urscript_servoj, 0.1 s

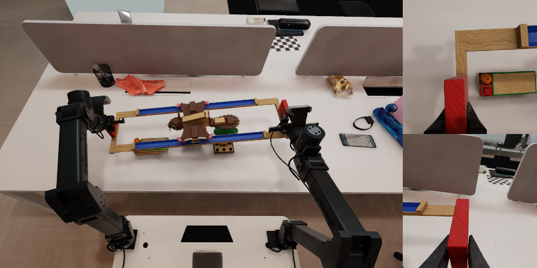R joints -1 67 46 11 -4 -6, 408 -300 269, 98 5 -18, 7 -99 8, 16. L joints 19 92 92 -62 11 10, 379 385 212, 47 -5 -88, 6 -99 9, 16. Camera -93 41 915, 53 -2 -85, 0 -100 2
servoj([-0.0197, 1.1628, 0.8048, 0.2002, -0.0681, -0.0995]) # right
rq_move(209) # right
servoj([0.3338, 1.6012, 1.6094, -1.0908, 0.1848, 0.1725]) # left
rq_move(208) # left

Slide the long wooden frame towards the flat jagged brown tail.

servoj([-0.0185, 1.1628, 0.8049, 0.2002, -0.0675, -0.0995]) # right
rq_move(255) # right
servoj([0.3360, 1.6025, 1.6099, -1.0970, 0.1883, 0.1818]) # left
rq_move(255) # left
